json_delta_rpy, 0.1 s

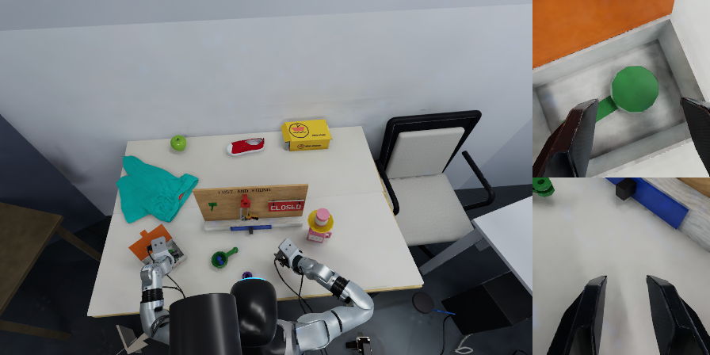R 302 -84 65, 58 57 -58, 71 -71 0, 29. L 313 338 52, 52 16 -84, 31 -95 1, 60. Camera -82 -23 1177, 55 -2 -84, -5 -100 -1

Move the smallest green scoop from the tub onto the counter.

{"left": {"position": {"x": 2.4, "y": 1.0, "z": -3.3}, "rotation": {"roll": 0.1, "pitch": 0.4, "yaw": 0.3}, "grip": 0.76}}
